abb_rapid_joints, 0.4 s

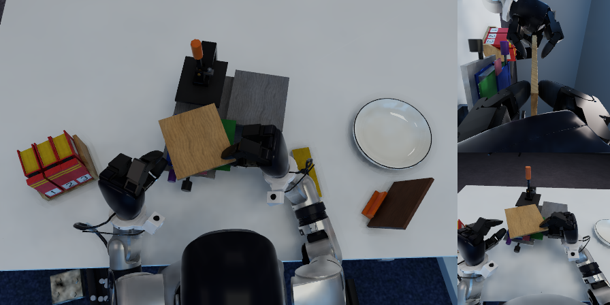R joints -18 -18 15 4 -33 -53 -32, 252 2 185, 9 100 0, -1 0 100, 7, tips -11 78 126, -11 93 124, -49 43 59. L joints 14 13 6 -32 49 -25 38, 244 124 187, 81 -59 0, 1 0 100, 29, tips 8 63 126, 9 100 133, 46 40 57. Camera 1 0 849, 36 -1 -93, -2 -100 0
T_ROB_R: MoveAbsJ [-17.8,-17.9,14.6,3.5,-32.7,-53.0,-31.6], vmax, fine, tool0;
T_ROB_R: g_MoveTo 6.6;
T_ROB_R: Set_thumb [-11.3,78.1,125.7];
T_ROB_R: Set_index [-11.1,92.9,123.9];
T_ROB_R: Set_middle [-49.1,43.1,59.4];
T_ROB_L: MoveAbsJ [14.5,13.3,5.5,-31.8,49.3,-25.4,38.3], vmax, fine, tool0;
T_ROB_L: g_MoveTo 28.9;
T_ROB_L: Set_thumb [7.5,63.0,126.5];
T_ROB_L: Set_index [8.8,99.9,133.3];
T_ROB_L: Set_middle [45.7,40.0,57.4];

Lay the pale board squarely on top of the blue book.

T_ROB_R: g_MoveTo 0.0;
T_ROB_R: Set_index [-11.1,93.0,123.9];
T_ROB_L: MoveAbsJ [14.7,13.0,5.0,-32.2,49.7,-25.3,38.3], vmax, fine, tool0;
T_ROB_L: g_MoveTo 26.5;
T_ROB_L: Set_thumb [7.3,63.8,126.3];
T_ROB_L: Set_index [8.6,99.2,133.1];
